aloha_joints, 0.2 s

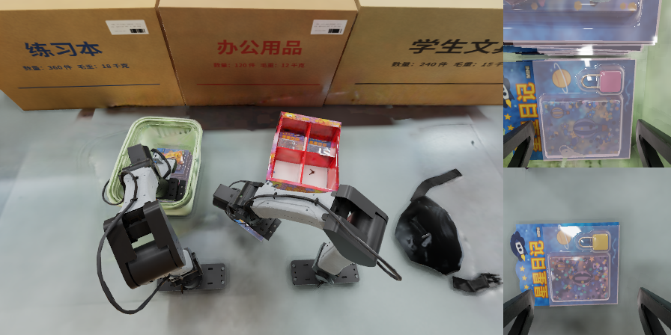R joints 60 91 55 -57 13 101, 155 -8 59, 17 -16 -97, -65 -76 1, 89. L joints 22 82 48 -44 7 28, 257 284 63, 24 -3 -97, -11 -99 1, 89. Camera -108 34 867, 49 -3 -87, -4 -100 1
[0.388, 1.435, 0.833, -0.761, 0.115, 0.486, 0.91, 1.046, 1.580, 0.958, -1.002, 0.233, 1.758, 0.90]

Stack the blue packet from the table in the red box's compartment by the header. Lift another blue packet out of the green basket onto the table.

[0.388, 1.435, 0.833, -0.761, 0.115, 0.487, 0.92, 1.030, 1.627, 0.930, -0.923, 0.232, 1.741, 0.91]
